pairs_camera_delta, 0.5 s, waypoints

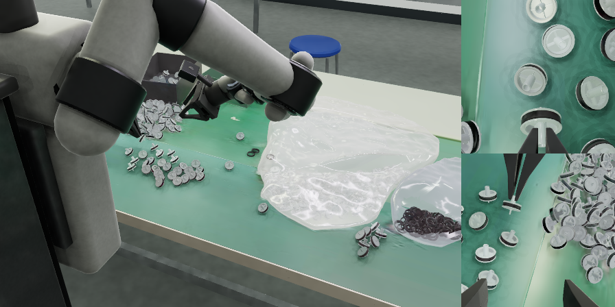R -115 -114 1163, -78 31 55, 16 -75 64, 41. L -255 -55 1240, 59 74 33, -37 61 -70, 4. Camera 692, 0 -83 -55

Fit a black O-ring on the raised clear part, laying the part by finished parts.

R: position x=+10 y=+3 z=-8 rotation rx=-0.3 ry=+0.2 rz=-0.1 grip=+1 | L: position x=+0 y=+13 z=+6 rotation rx=+0.8 ry=-4.2 rz=+10.7 grip=-4
